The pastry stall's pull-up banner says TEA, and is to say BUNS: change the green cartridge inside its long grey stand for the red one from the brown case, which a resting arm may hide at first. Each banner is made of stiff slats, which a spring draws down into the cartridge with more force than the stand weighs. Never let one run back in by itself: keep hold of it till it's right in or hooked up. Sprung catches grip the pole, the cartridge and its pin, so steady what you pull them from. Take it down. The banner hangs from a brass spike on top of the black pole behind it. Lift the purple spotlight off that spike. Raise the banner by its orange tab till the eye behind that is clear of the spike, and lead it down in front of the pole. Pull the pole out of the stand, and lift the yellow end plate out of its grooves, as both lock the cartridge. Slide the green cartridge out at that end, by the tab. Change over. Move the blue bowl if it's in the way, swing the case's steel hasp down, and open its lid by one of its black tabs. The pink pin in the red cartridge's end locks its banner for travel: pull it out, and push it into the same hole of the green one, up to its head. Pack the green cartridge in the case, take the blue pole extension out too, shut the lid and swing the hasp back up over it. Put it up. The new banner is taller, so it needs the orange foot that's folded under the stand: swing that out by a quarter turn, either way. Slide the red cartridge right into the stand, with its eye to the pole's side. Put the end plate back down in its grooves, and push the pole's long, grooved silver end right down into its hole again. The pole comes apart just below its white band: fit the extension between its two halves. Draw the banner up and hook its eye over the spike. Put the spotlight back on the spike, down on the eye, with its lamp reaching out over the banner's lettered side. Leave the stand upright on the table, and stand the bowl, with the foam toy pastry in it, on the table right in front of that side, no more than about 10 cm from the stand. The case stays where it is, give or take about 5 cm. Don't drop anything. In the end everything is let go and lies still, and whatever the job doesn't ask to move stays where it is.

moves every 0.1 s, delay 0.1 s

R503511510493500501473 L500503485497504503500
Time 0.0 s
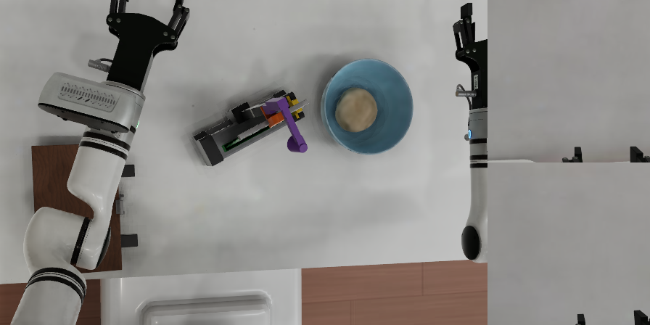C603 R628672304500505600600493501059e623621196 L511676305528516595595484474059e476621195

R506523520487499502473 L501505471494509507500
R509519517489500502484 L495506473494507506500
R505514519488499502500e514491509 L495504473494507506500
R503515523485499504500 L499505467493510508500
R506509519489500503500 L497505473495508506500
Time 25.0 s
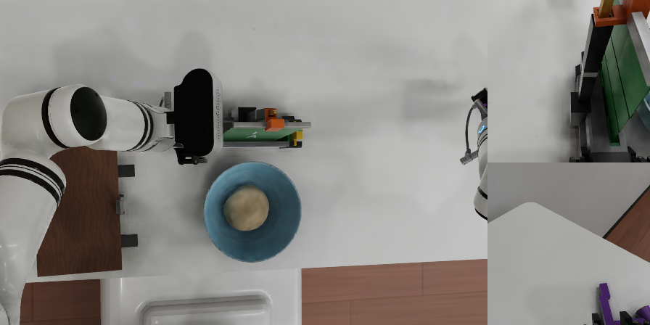C603 R650698273551578537565493424025e637596220 L532704258554584501501500400044e472603218

R459473498494509514494
R459474497494509515500
R459473497494509515500
R459473497494509514500
R459473497495509514500
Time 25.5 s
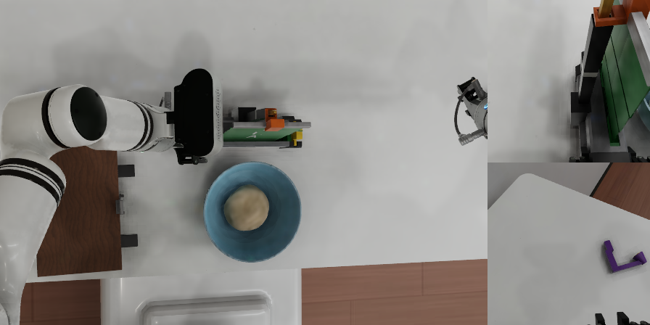C603 R629685271533592520552500414019e638584226 L532704258554584501501500400044e472603218

R459474496494509514500
R459474495494509514500
R458475496494509515500
R463478496494508513500
R467481497495507511500
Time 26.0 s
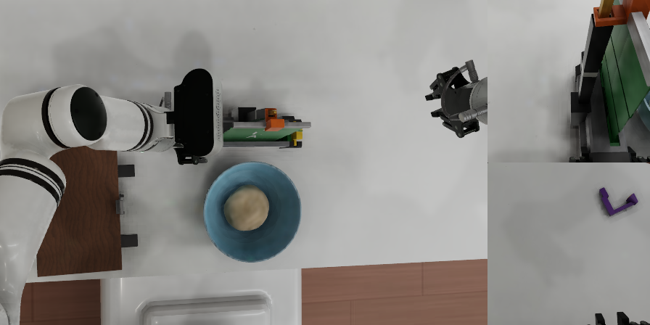C603 R607673269509599506537502407019e636578229 L532704258554584501501500400044e472603218

R472485497496506509500
R471487496496506510500
R468487494495506511500
R470488495496505509500
R469488495496506509500
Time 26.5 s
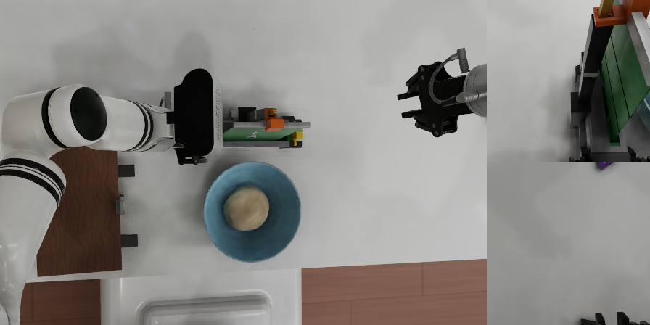C603 R591665267491600498525501403019e634576230 L532704258554584501501500400044e472603218

R466488493495506511500
R470489494496505510500
R470490494496506509500
R466490494495506511500
R467490494496505510500
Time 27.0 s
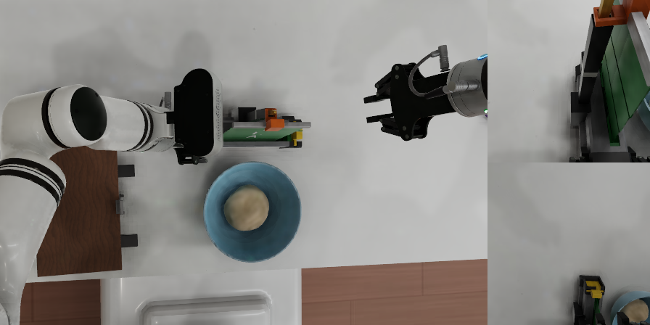C603 R575659265473596493514497401019e632577231 L532704258554584501501500400044e472603218

R470491494496506509500
R472491494496505509500
R475493495496504508500
R480495496497504507500
R489497498499502504500
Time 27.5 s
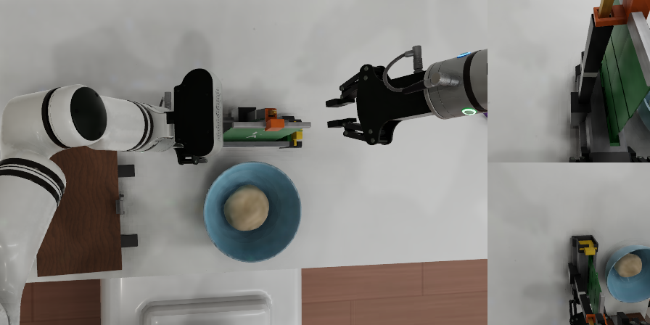C603 R561654263458590490506492400019e630580231 L532704258554584501501500400044e472603218

R492502498499501503500
R490504498499502503500
R490505497499502503500
R492504498499501502500
R493504498499501502500
